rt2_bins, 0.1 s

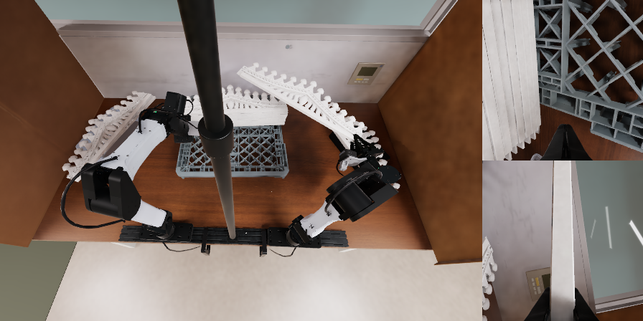R 320 -448 261, 96 27 11, -7 -17 98, 12. L 365 184 202, 51 -7 -86, -86 -8 -51, 0. Camera -145 -47 863, 50 2 -86, 5 -100 0

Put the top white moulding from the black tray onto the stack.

0 135 137 128 127 126 135 255 128 128 128 128 128 128 255
